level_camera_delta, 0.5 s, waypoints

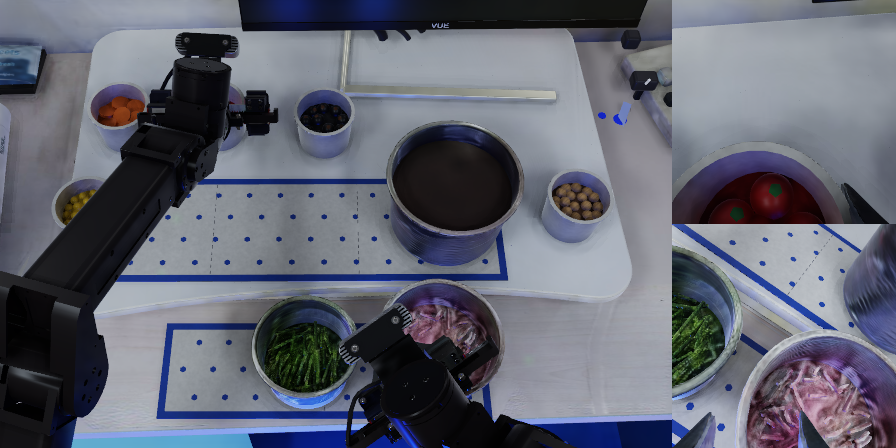R 70 775 285, -26 63 73, 82 -26 51, 40. L -153 807 653, 0 59 81, 100 0 0, 78. Camera 857, 1 86 50, 100 -1 0

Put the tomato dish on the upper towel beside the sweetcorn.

R500500500500500500501 L497465488500500500477
